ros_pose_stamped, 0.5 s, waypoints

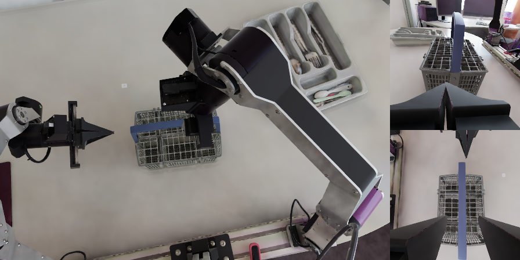R 311 -22 278, 7 34 -94, 100 -8 4, 44. L 347 174 141, -3 -92 -40, -100 3 1, 0. Camera 151 -11 761, 25 -5 -97, -19 -98 0
right_pose: {position: {x: 0.3114, y: -0.0219, z: 0.2783}, orientation: {x: -0.719, y: -0.672, z: -0.144, w: 0.104}}
right_gripper: {position: 0.0444}
left_pose: {position: {x: 0.3465, y: 0.1741, z: 0.1414}, orientation: {x: 0.585, y: -0.599, z: 0.379, w: 0.395}}
left_gripper: {position: 0.0000}

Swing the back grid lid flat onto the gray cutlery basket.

finished: true
